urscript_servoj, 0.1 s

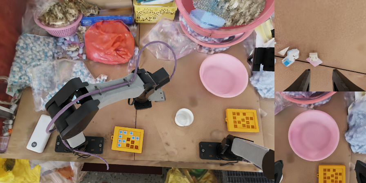R joints -13 75 91 -79 -6 -11, 276 -342 300, 46 0 -89, 1 -100 0, 90. L joints -54 104 67 -53 -3 24, 193 53 49, 3 3 -100, -98 -22 -4, 26. Camera -30 53 842, 32 2 -95, 5 -100 0
servoj([-0.2203, 1.3123, 1.5886, -1.3832, -0.1054, -0.1997]) # right
rq_move(0) # right
servoj([-0.9339, 1.8106, 1.1608, -0.9256, -0.0437, 0.4230]) # left
rq_move(182) # left

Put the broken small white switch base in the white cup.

servoj([-0.9497, 1.7902, 1.1503, -0.8914, -0.1324, 0.3746]) # left
rq_move(185) # left
